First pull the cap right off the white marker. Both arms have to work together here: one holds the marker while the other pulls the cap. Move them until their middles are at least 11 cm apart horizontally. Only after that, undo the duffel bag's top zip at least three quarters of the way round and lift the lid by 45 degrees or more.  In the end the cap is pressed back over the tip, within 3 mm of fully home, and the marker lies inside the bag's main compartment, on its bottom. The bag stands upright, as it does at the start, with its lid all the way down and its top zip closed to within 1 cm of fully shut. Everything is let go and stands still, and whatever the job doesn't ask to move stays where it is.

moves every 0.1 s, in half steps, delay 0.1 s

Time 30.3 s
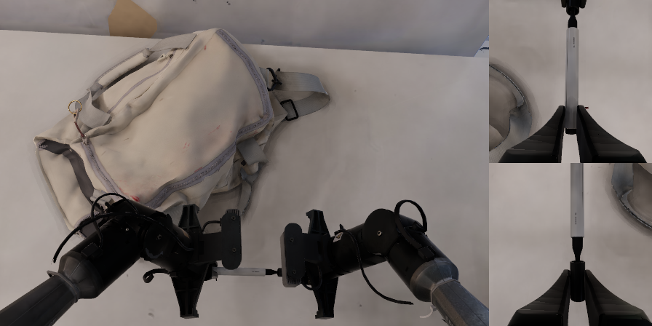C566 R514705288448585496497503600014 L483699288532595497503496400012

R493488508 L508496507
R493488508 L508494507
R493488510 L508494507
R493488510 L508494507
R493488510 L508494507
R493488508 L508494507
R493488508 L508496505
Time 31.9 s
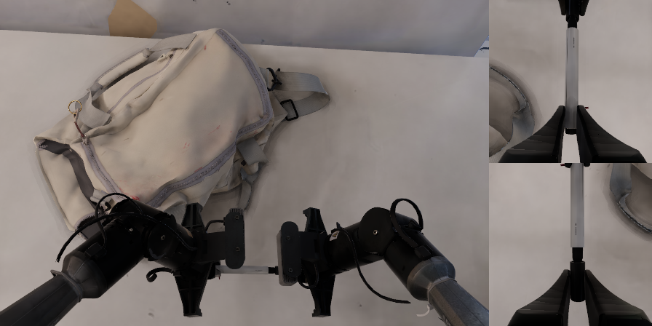C566 R513705289448585497497502600014 L485699289532595499503498400012

R498496502
R500496502
R500496502
R500496502
R498496502
R498496502
R500496502
R494494502 L506500500
R486492503 L514500499
R480486503502500506490 L520498503502498494490
R474482504501500508490 L526494502501498492490
R466476502501502512490 L534490504503498488490
R460470503501502516490 L540488505503496486490
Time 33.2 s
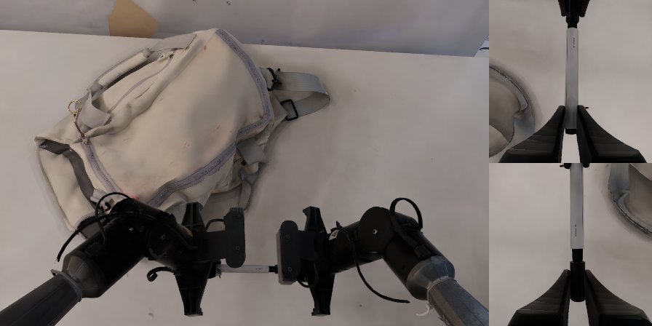C566 R513704289449586497497502600014 L485699289532595499503498400012

R462472502501502514490 L540488503503496486490
R456468503501502516490 L544486505503496484490
R460468503501502516490 L542486505503496486490
R456466503501502518490 L546484505503496484490
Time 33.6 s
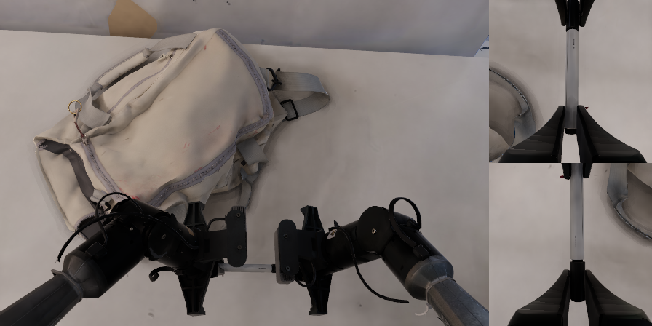C566 R511704289447585497497501600014 L486699289534594499503498400012

R452462503501502518490 L551482507505496482490
R448458503501504520490 L555480507505494480490
R446456501499504520490 L559480506505494480490
R446456501499504520490 L559480506505494480490
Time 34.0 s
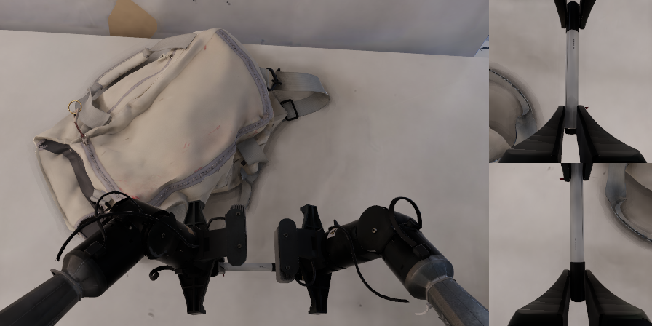C566 R511704290446584498497501600014 L486698290535594500503498400012

R446456499499502520490 L556480504505494480490
R446458499499502520490 L556480504505494480490
R446458497499502520490 L556480502503494480490
R444458498499502520490 L556482502503496482490
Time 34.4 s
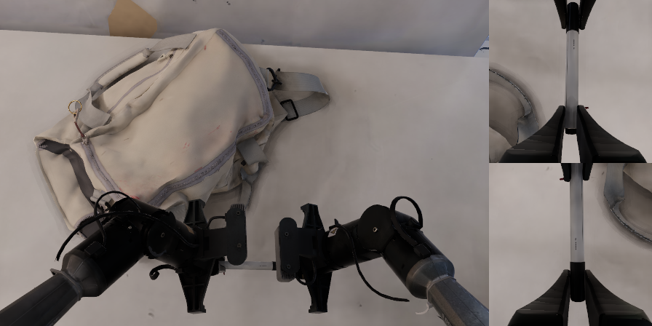C566 R511703290446584498498501600014 L487698290535594500503499400012

R444458498499502520490 L556482500503494482490
R446458495499502520490 L556482500503494482490
R446458495499502520490 L556482500503494482490
R446458495499502520490 L556482500503494482490
R446458495499502520490 L556482500503494482490
R446458495499502520490 L556482500503494482490
R456468495499502514490 L542488497501496488490
R467478492499500508490 L530494494500498494490
R479486491498500504490 L518500493500500498490
R489494491498498500490 L505504490498500504490
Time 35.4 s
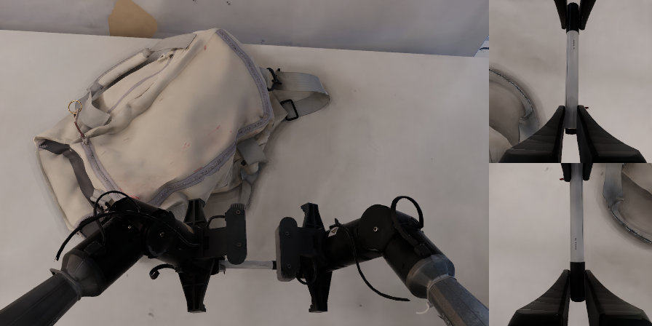C566 R511703290446584499498500600014 L487698291535593501503499400012

R493496490498498498490 L503506490498500506534
R497500490498498496490 L501506490496500506534
R499500492 L499506492496502504525
R504500496 L494510494498502506506
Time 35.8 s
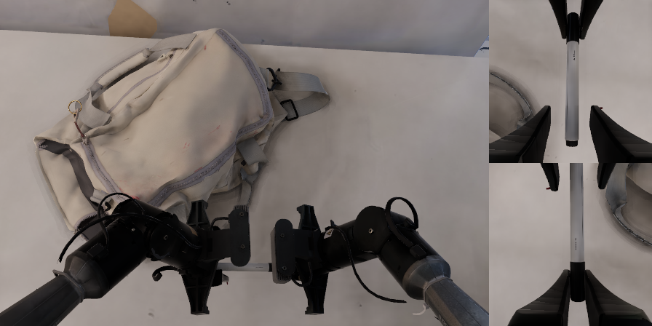C566 R510703289446584498497501600014 L488698290536593501503500400041

R506500496 L478486493496502506500
R506500496 L463462492496500506500
R506500496 L450444499498494504500
R506500496 L438434508500488502500
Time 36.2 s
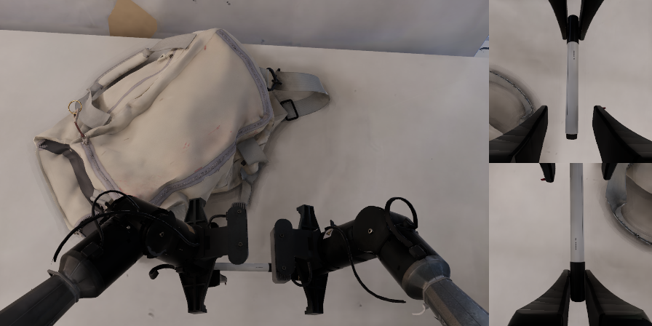C566 R510703289446584498497501600014 L485693290536593500504499400044

R506500496 L450452507500488504500
R505506492496504494490 L451468517500478502500
R507510488493508490490 L446476526500466500500
R507518482487516485490 L438476536502456496500
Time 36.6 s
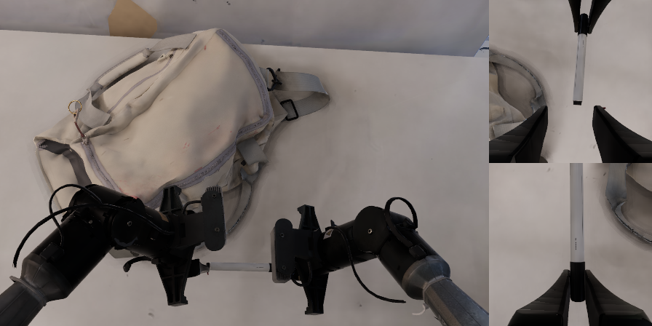C566 R510704289447585497499502600014 L479686293537593504512500401044

R507526478485522481490 L436476536502452494500
R509530477482526477490 L436478534502452494500
R511532477484530477490 L436478532501452492500
R513534481486530477490 L436478528501452492500
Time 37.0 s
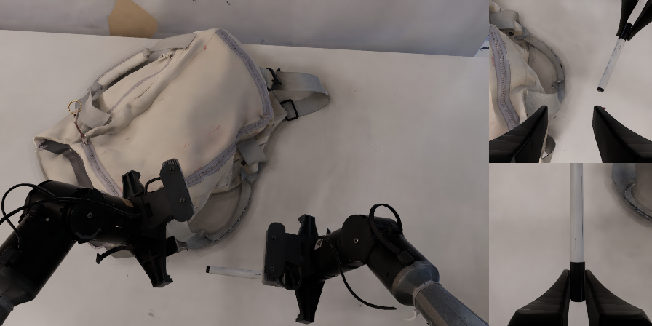C566 R510706286455589495510511599014 L470681299539591516537501407044

R513534481488530477490 L436478526501452490500
R513532483490530477490 L435478524503452490500
R513532483491532479490 L433478524503452490500
R513532485493532478490 L436484536501452492500
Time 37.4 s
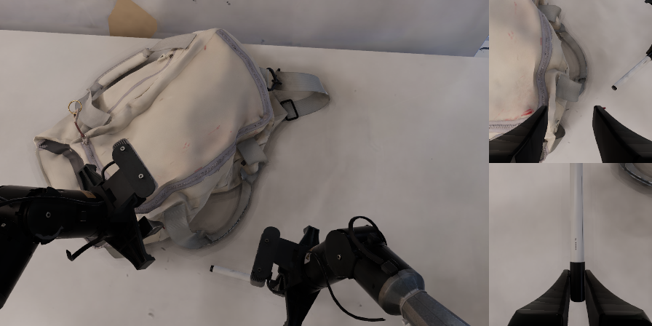C566 R511710283466594496528514595014 L460676305538588529560500420044

R513530485495532478490 L437488548500452494500
R513528489497528480490 L442496562496454498500
R511526491497526482490 L444500572494458502500
R512522493499522486490 L450510567494464504500
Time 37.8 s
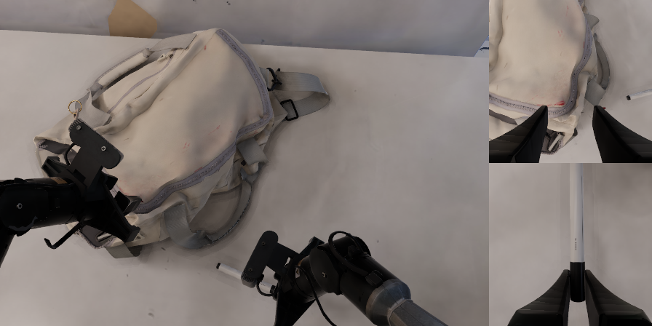C566 R511714281476597498546513588014 L450673314533586540580497440044

R510522493501522488490 L448514565494466506500
R510522493501522488490 L446514570494464506500
R508520495501520490490 L448514565494466506500
R508518495503520490490 L444516566496464504500
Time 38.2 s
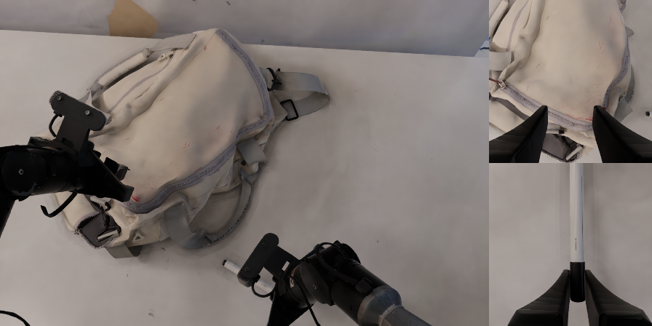C566 R512715280481598501557510581014 L443674325524587543589497455044

R508518495503520490490 L440516566496464504500
R506518496503518490490 L442516562496466504500
R506516496503520490490 L438518562496466504505
R506516496505520492490 L436520562498464504505
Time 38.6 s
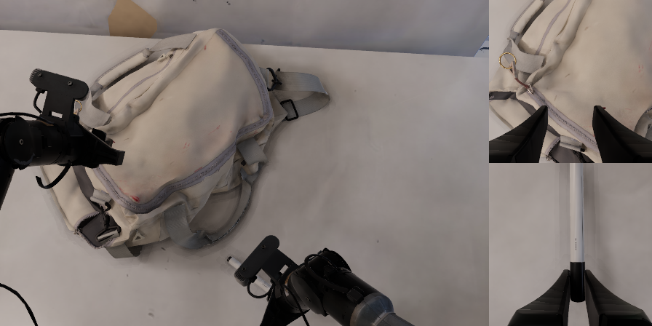C566 R512717279486599505566506575014 L436675336516588545596497472046

R506516498505520492490 L438518560498466504500
R504516498506518494490 L434520558500466504500
R502514498506520494490 L430522559500464504500
R502514498506518494490 L433522554500466504500
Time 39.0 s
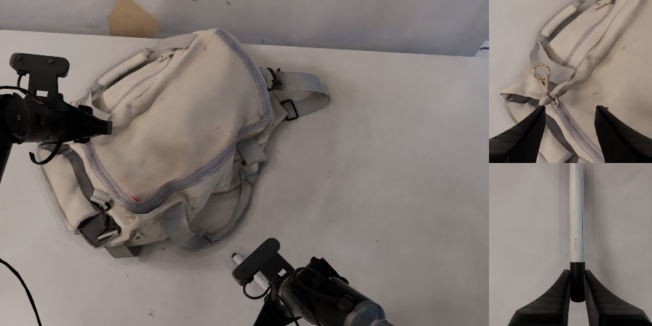C566 R511718279490599509574501567014 L427678346508588547599497490048

R502516498508520495490 L452516535498476504500
R500516498510524495490 L471510516498488506500
R496516496510526497490 L484504505498494504500
R494514496512526497490 L488504501
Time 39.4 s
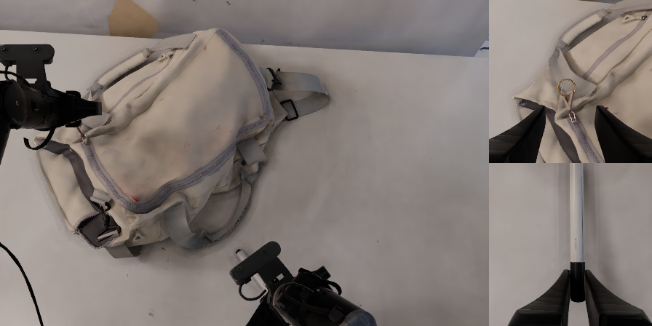C566 R510719279493599514581498558014 L422679350503588548600497499048

R494512496512526499490 L490506499
R492512497512526501490 L490508497
R490512497512526503490 L490508497
R488512495510524505490 L490508497
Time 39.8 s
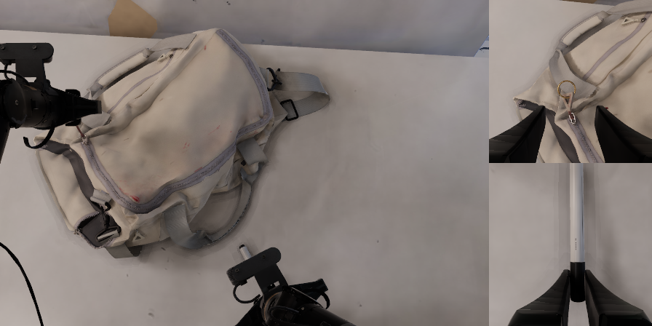C566 R508719278495597522590495543014 L422679350503587549600497499048

R486510493510524507490 L490508497
R486510493510522507490 L490508497
R486512493510522507490 L490508497
R488516493510520507490 L490508497
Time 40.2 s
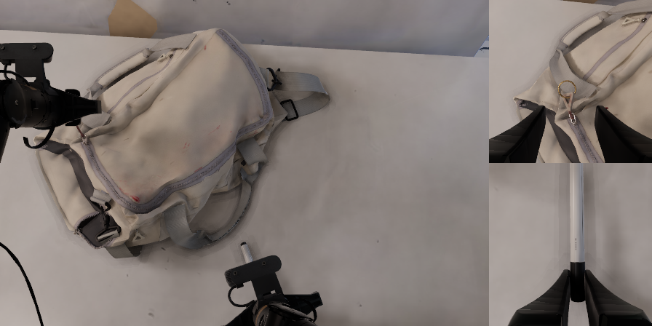C566 R505720277494596528595497531014 L422679350502587548600498499048

R494524494506512506490 L494508498
R498532496504506502490 L496506498
R502534498 L498504498
R504532500 L498504498
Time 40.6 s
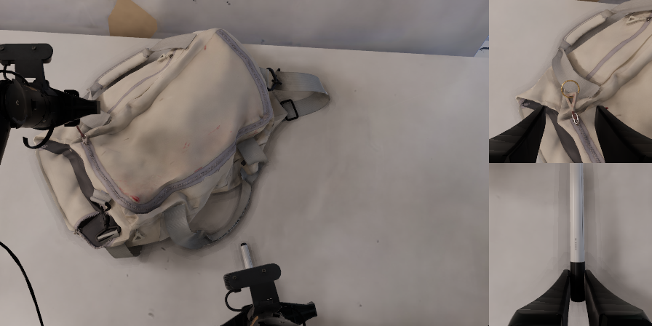C566 R503723276493594533597499523014 L421680351501588548600499500048

R506522498500498498528 L498502498
R506516498500496498528 L498502498
R506510498500496498520 L498502498
R508510497
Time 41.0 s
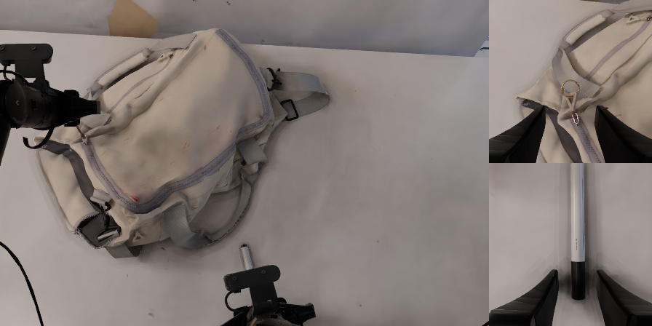C566 R502724276493594533597500523040 L421680350501588548600499500048

R508510497 L498502498
R508510497
R508510497
R508510497
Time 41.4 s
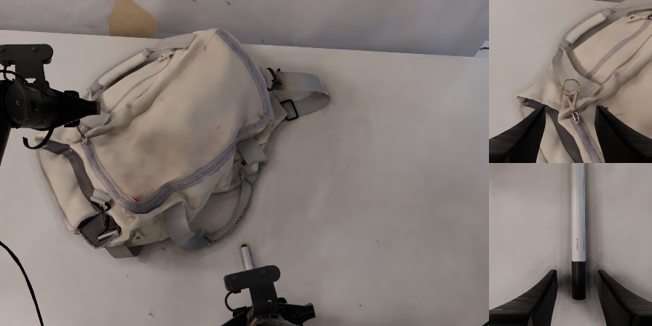C566 R502725276492594533597500523040 L421680350501588547600499500048

R508510497
R508490497
R508472497
R506444504
R503422512502496500500
R501420516
R500426534504494506500
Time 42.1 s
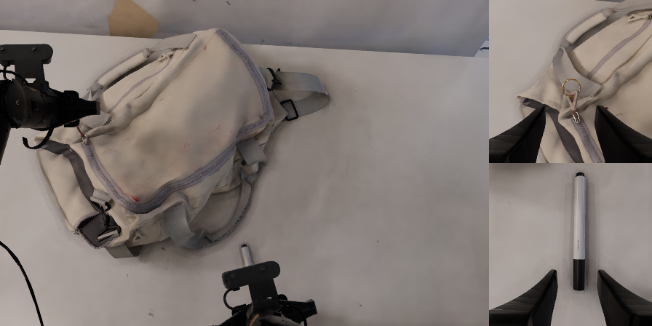C566 R502715277491594533597500525040 L421680350501588547600499500048

R501430550507490510500
R501446546507490508500
R501444550509488509500
R503438554511488509500
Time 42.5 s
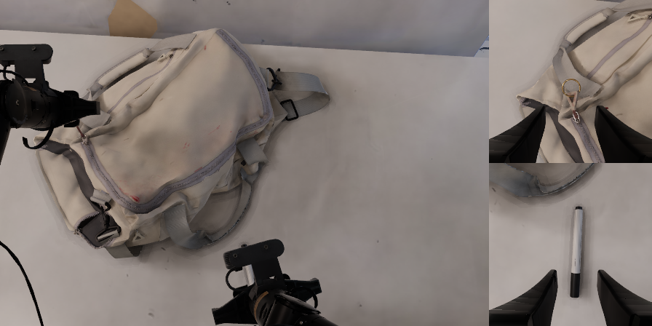C566 R502707283486593535596503529040 L421680350501588547600499500048

R505440550511490509500
R507436552513488509500
R509432554515488509500
R509434552514488507500
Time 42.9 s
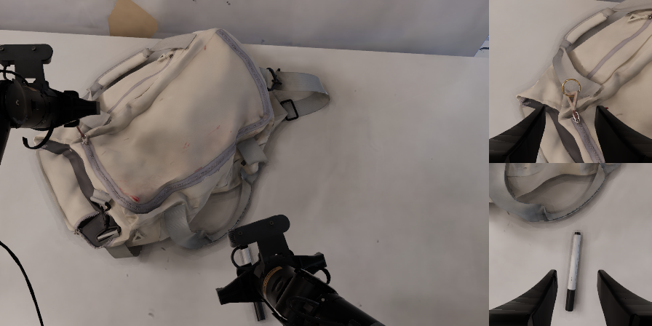C566 R502698291480590538593506535040 L421680350501588547600499500048

R513430551516488507500
R517426551518488507500
R519428549518490507500
R523426547520490507500
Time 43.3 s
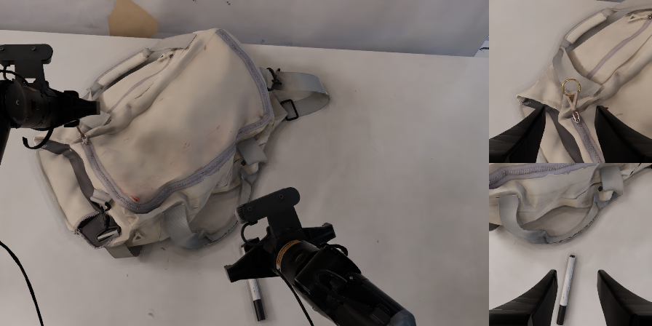C566 R504687300472585545590507542040 L421680350501588547600499500048

R525424546522490505500
R525424544522490505500
R516442533516492503500
R516450525514494503500
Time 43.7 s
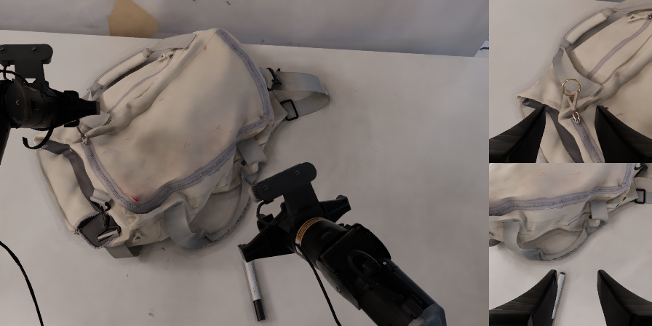C566 R508677307468580551588505547040 L421680350501588547600499500048

R515454521514494503500
R517454521514496501500
R513456521514496501500
R511462517512496501500
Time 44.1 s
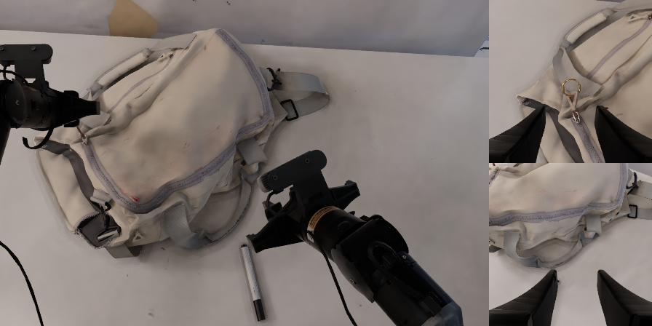C566 R510672310466577555587502550040 L421680350501588547600499500048

R511468515510496501500
R511468513508498501500
R511468513508498503500
R511470511508498503500
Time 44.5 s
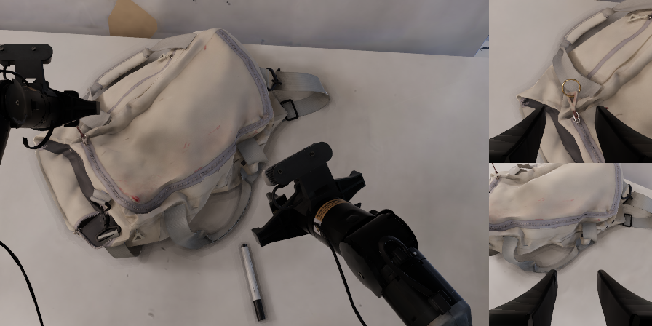C566 R511669312465575556586501552040 L421680350501588547600499500048

R511472509508498501500
R507476508508500501500
R505480508506500502500
R504482506
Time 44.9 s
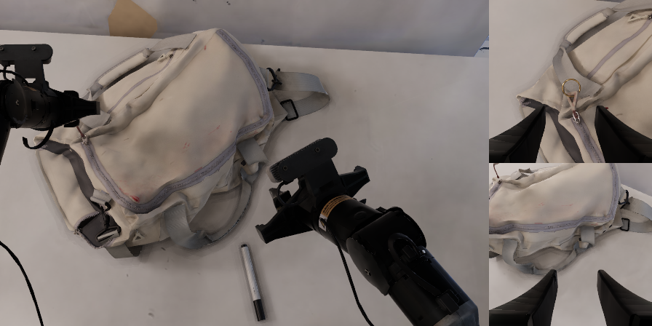C566 R512667312464574557585501552040 L421680350501588547600499500048

R504484506
R504484506
R504484506
R504484506
R504486506
R504486506
R502488504
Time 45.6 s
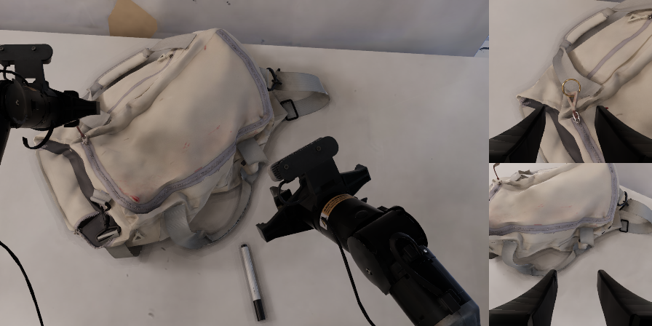C566 R512667313465574558585500552040 L421680350501588547600499500048

R502488502
R502490502
R502490502
R502490502
R502490502
R502490502
R502492502
R500494502
hold
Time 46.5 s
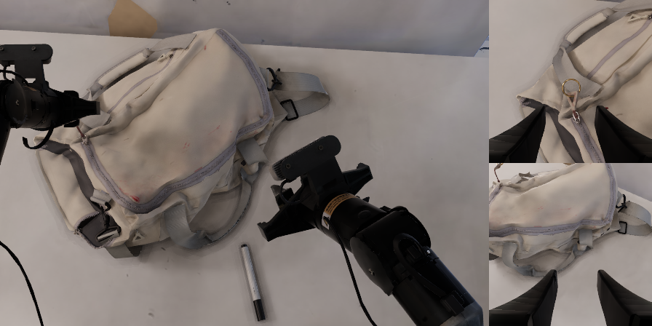C566 R512666313464573558585500552040 L421680350501588547600499500048

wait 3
R486506527500504506495
R471514552499510512494
R466520564499512514500
R462530571497514516493
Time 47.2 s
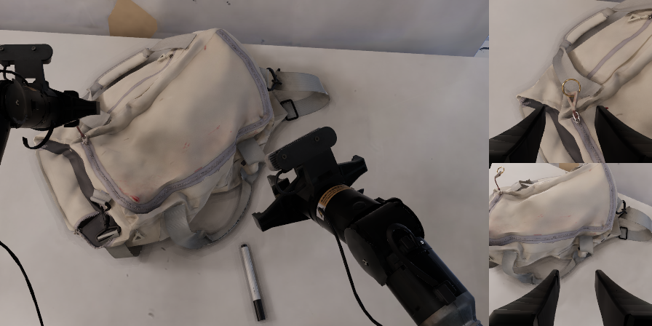C566 R510665317463571560586502551035 L421680350501588547600499500048

R461530575497514518494
R462526571497514516500
R460526571497514518493
R461528573497516518493
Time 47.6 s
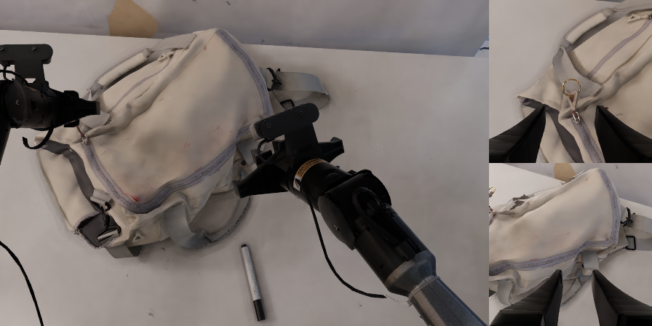C566 R503670330461568562589511544026 L421680350501588547600499500048

R462526571497514516500
R462528571497514516493 L501516510
R461528573497514518493 L503532520
R464526568497514518500 L504540526
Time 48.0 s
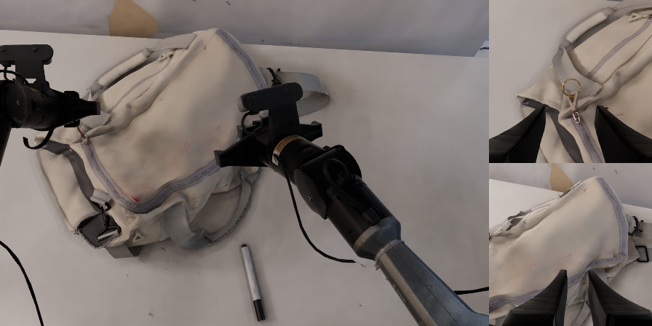C566 R497673340460566564591518538018 L421681351501588547600499500048

R464528570497514518493 L504542532502502500500
R463530573497516518494 L504542534
R464528568497514516500 L506538532
R464528570495514516500 L506528528
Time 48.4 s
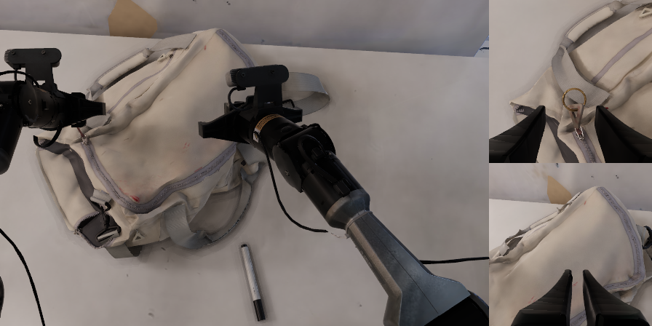C566 R490677352459562566591528530011 L420689355501589545600499501048

R462530571497514516500 L506522524
R466532564495514514500 L507516520506504502500
R470548558495512512490 L507508516504504502500
R471562552495510508490 L507502510
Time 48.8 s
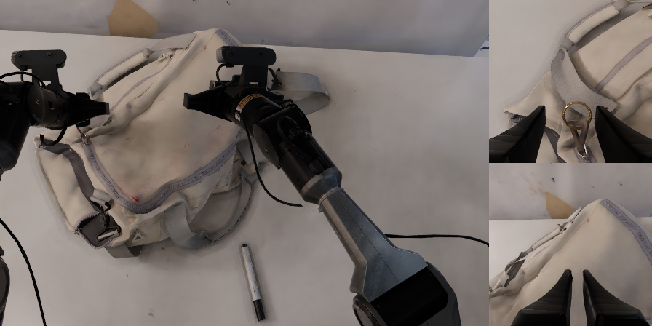C566 R483680365458558570590539522001 L420694358500589546600499501048

R482582531494506504500 L508500505502502500460
R491596513496504500500 L508498505504502500460
R496572502 L508496505504504500466
R500570496 L508496505504504500477
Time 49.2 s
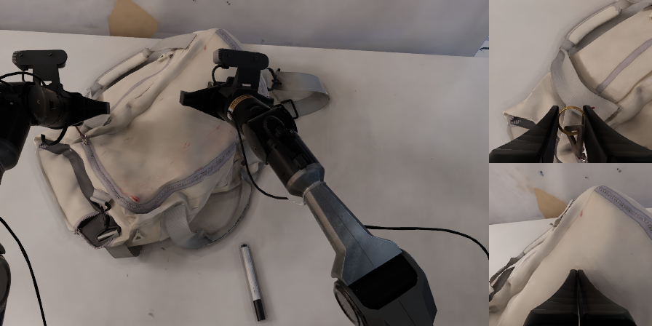C566 R482691370458557571589541519000 L420694358500589546600499501023

R503590488 L508498503502504502477
R503596484494500496500 L508498503502502502477
R505602482488500493500 L508496503
R507612478483500489500 L508496503
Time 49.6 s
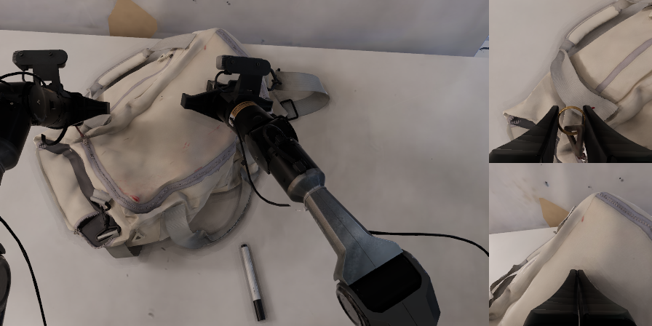C566 R481690371456549575587544522000 L420694358500589546600499501023

R506610476479498487500 L509476487
R506608476477498487500 L508456471
R506606476477498485500 L515446451502506500490
R506606476477500485500 L522444438504508500490
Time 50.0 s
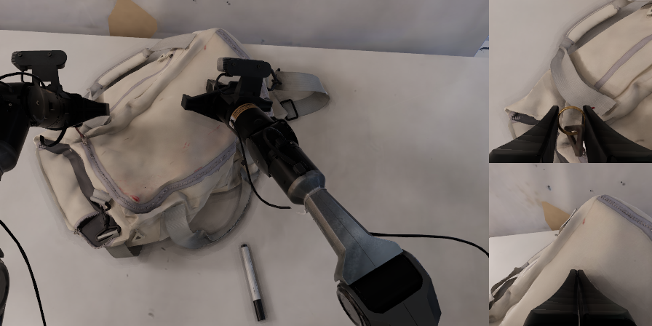C566 R481691371456547576587544523000 L420692355500589545600499501023

R506606474475500486500 L528460432506508500490
R506606474475500486500 L532474430508510499490
R506604476475498486500 L532494434510510499490
R506602476477498485500 L532510440510510499490
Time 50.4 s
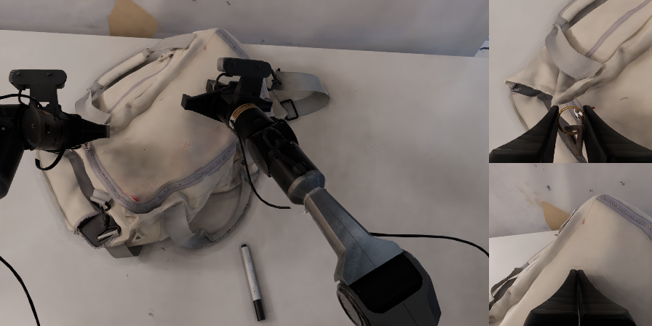C566 R481691371456547576587544523000 L423689343501590544600500498023

R506600476477498485500 L540514439508512499490
R506600476477500485500 L548516433504516500490
R506600476477500485500 L554508430502518498490
R506598476477500487500 L556494430504520498490
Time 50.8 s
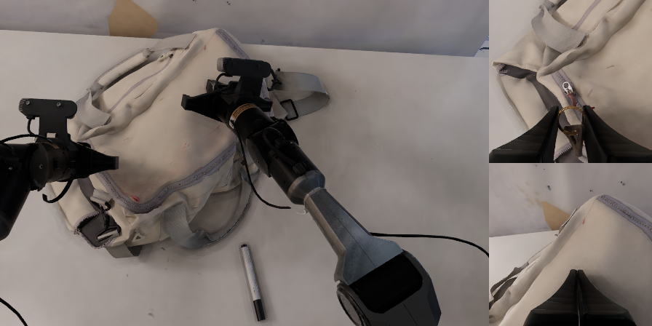C566 R481691371456547576587544523000 L429692331504589545600500491023

R506598476477498487500 L560482434504522498490
R506598476477498487500 L564478436504524498490
R506598476475498486500 L570480439504524498490
R506598476475500486500 L572486439504526498490
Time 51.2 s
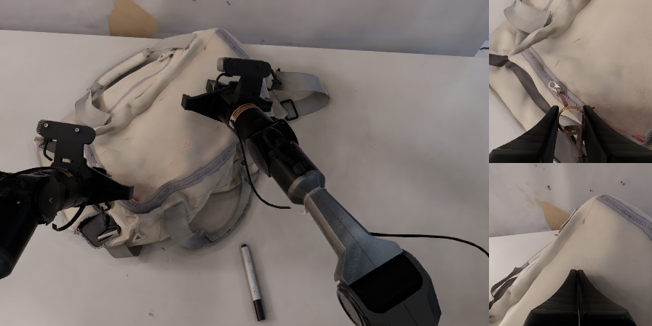C566 R481691371456547576587544523000 L437690323509588546598500482023

R506596476477500485500 L576492443506528498490
R505594478477500487500 L579494449508530497490
R505594478477498485500 L584494467510528495490
R505594478477498485500 L587494482514528493490
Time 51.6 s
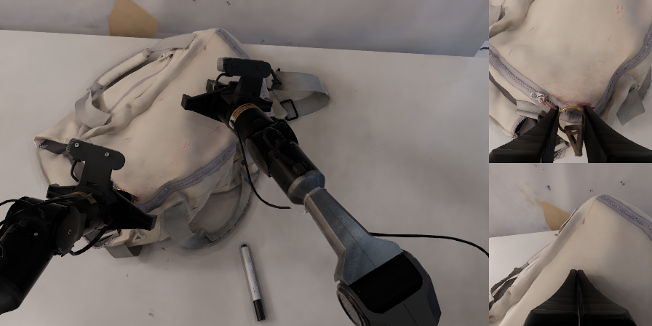C566 R481691371456547576587544523000 L450689314517587546594500465023

R505592478477498487500 L586500504516524493490
R505592478477500487500 L583508519515520491490
R505590478477500487500 L579512537515516491490
R505590478477500487500 L573508551517512489490
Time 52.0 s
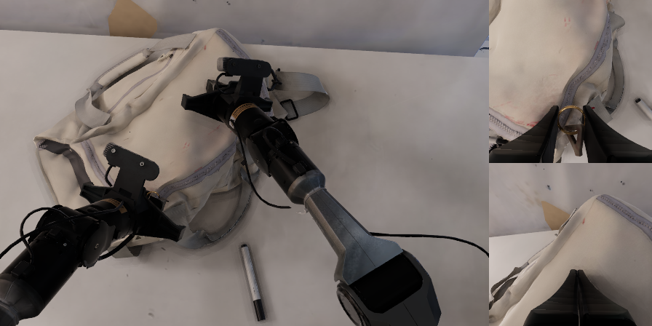C566 R481691371456547576587544523000 L461690315524584549590500456023

R505590478477498485500 L574496559519510489490
R505588478477498485500 L576488561519510489490
R505588478479498485500 L578486559515510491490
R505588478479498487500 L578488559513510491490
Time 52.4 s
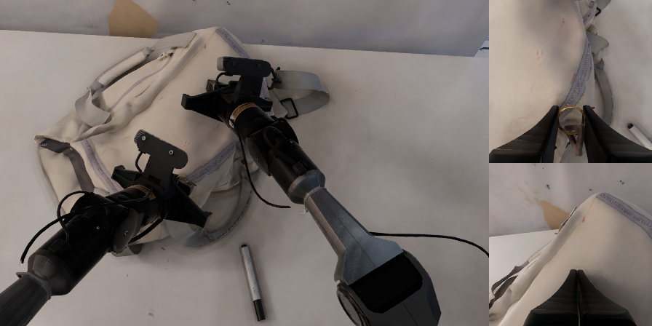C566 R481690371456548576587544523000 L472691324531579553587499451023

R501558482479498487500 L555494539510508495490
R499528486479498487500 L535492518508506495490
R497516488481500489500 L520490507506504496490
R499492486487498491514 L514490503506502498527
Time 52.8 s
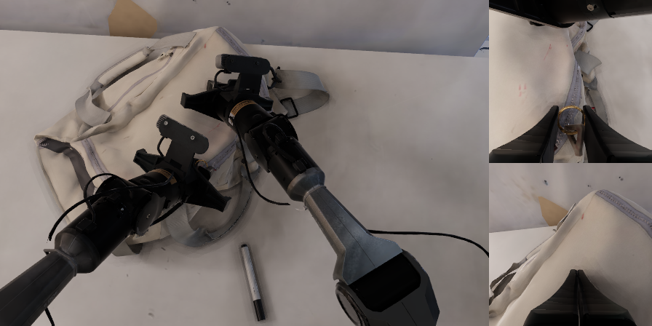C566 R482691370457553573588542521000 L479691329534577555586499448023

R499464486494498496505 L512492503504502498527
R499444486500498498500 L512492501504502498521
R510442465501486488500 L508492501
R520446445501474480508 L508494501
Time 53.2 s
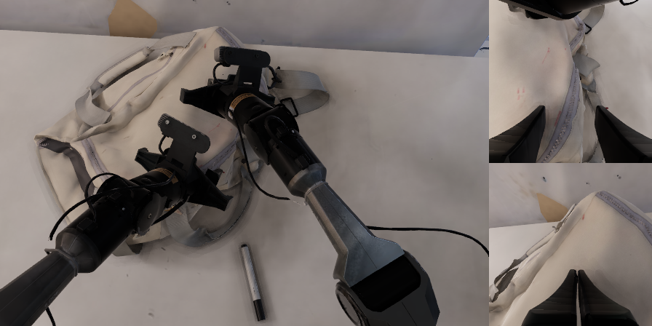C566 R482686369458557571589540520002 L480691330534576555586499448049

R528466436498470474515 L499470490
R530484438496472474512 L489442481
R530496444496476476500 L480422471
R530498440494474474508 L459426487494494496493
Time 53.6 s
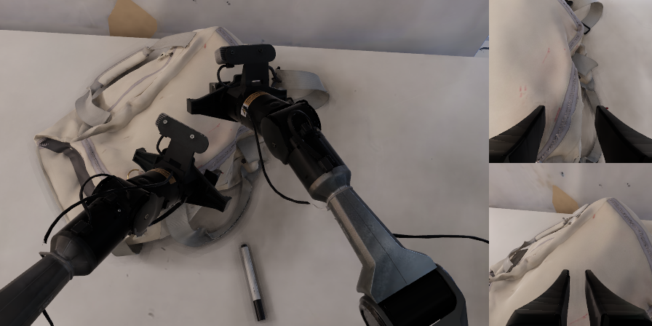C566 R486677359454561565589530534015 L479687328534576555585499448049

R532494436494472474508 L438442504486486497493
R528494444497476478500 L439462510482484497500
R521496449497476478508 L437472512480482495490
R513500449497476478508 L433476518478482495491
